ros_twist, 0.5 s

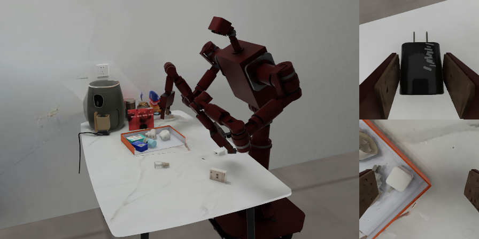R 372 -289 120, 12 -10 -99, -62 -78 0, 74. L 199 252 97, -61 22 -76, 35 94 0, 35. Camera 986 1678 841, -32 -88 -34, -94 34 0

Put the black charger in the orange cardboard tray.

right_twist: {linear: {x: 0.000, y: 0.000, z: 0.000}, angular: {x: 0.00, y: 0.00, z: 0.00}}
right_gripper: {position: 0.074}
left_twist: {linear: {x: 0.002, y: 0.001, z: 0.058}, angular: {x: 0.00, y: 0.00, z: 0.00}}
left_gripper: {position: 0.025}
